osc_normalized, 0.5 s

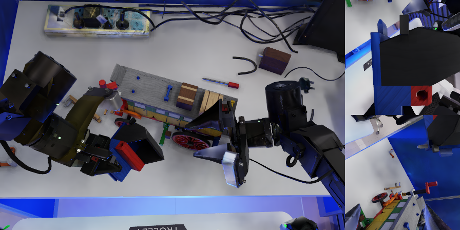R 200 -80 225, 0 95 -32, 47 28 84, 75. L 132 73 306, -18 -61 -77, -39 -68 63, 20. Camera -4 10 856, 38 -7 -92, -4 -100 6

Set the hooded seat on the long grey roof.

[0.000, 0.000, 0.000, 0.000, 0.000, 0.000, -0.73, 0.140, -0.121, -0.317, 0.168, 0.037, -0.071, 1.00]
